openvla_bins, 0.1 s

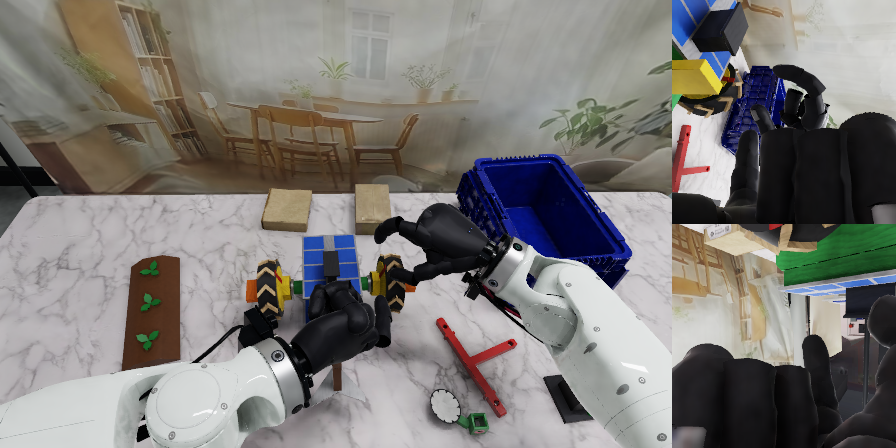R 84 48 635, -82 46 35, 38 88 -28, 41, tips -23 -130 201, -11 -177 196, -30 -137 94, -13 -136 82, 2 -128 80. L 2 105 567, -12 -22 97, 90 -44 2, 81, tips -67 113 192, -56 212 188, -29 139 86, -18 136 76, 1 130 70. Camera 715, 0 -68 -73

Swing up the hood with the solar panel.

124 128 126 136 129 117 109 128 128 128 128 128 128 128 128 128 128 128 128 128 128 128 128 128 128 131 126 141 226 128 128 128 128 128 128 128 128 128 128 128 128 128 128 128
